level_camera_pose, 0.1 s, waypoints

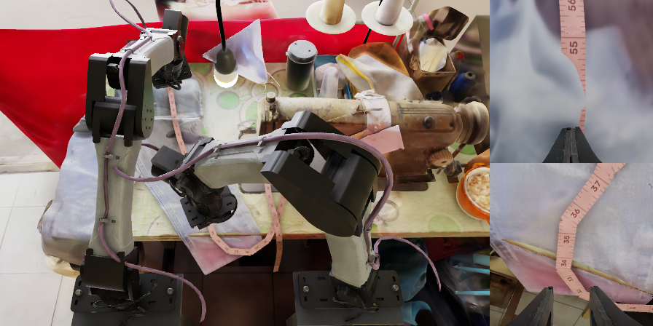R -65 764 274, 1 100 -1, 90 0 43, 22. L -204 771 679, -23 90 38, 92 8 38, 0. Camera 835, 1 88 48, 100 -1 0
R484691318501600499590500543022 L449693420477590538592508538000

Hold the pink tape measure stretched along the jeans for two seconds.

R488684317501600499591500542023 L449692420476590538592508538000
